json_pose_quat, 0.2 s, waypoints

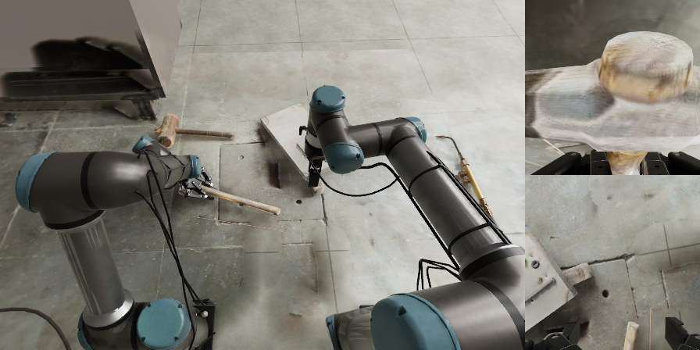R 412 -92 256, 0 0 -100, -99 17 0, 88. L 475 258 21, -26 -71 -66, 94 -34 -1, 30. Camera -110 43 1075, 53 2 -84, 0 -100 -2
{"right": {"position": [0.412, -0.092, 0.256], "rotation": [0.002, -0.644, 0.765, 0.000], "gripper": 0.088}, "left": {"position": [0.475, 0.258, 0.021], "rotation": [0.234, 0.744, 0.525, -0.341], "gripper": 0.030}}

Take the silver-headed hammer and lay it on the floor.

{"right": {"position": [0.412, -0.092, 0.255], "rotation": [0.000, -0.643, 0.765, 0.000]}, "left": {"position": [0.475, 0.258, 0.018], "rotation": [0.229, 0.746, 0.527, -0.336], "gripper": 0.054}}
